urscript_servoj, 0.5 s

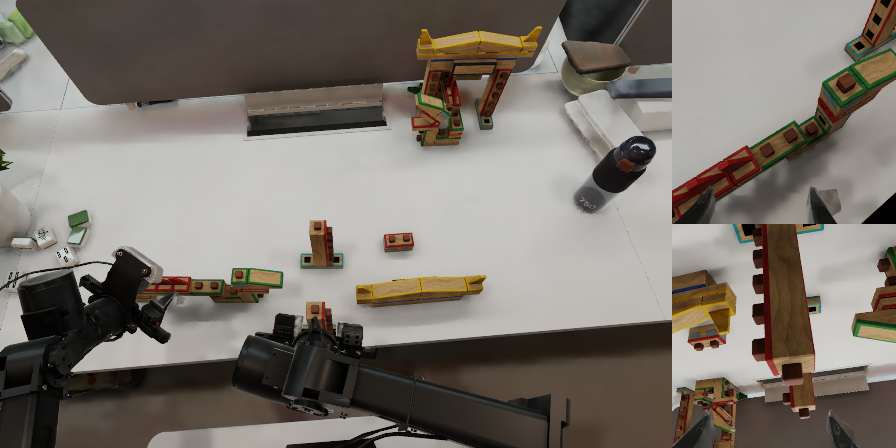R joints 71 101 104 -82 35 -99, 214 -2 225, 59 -5 -81, 19 98 8, 55. L joints 8 61 59 -48 27 36, 293 266 209, 60 -38 -70, -59 -80 -7, 43. Camera 39 -28 903, 46 -1 -89, -7 -100 -2
servoj([1.2444, 1.7653, 1.8082, -1.4289, 0.6150, -1.7353]) # right
rq_move(94) # right
servoj([0.1377, 1.0656, 1.0279, -0.8373, 0.4646, 0.6368]) # left
rq_move(129) # left

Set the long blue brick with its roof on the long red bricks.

servoj([0.7121, 1.7319, 1.8503, -1.5217, -0.1076, -1.5229]) # right
rq_move(93) # right
rq_move(126) # left
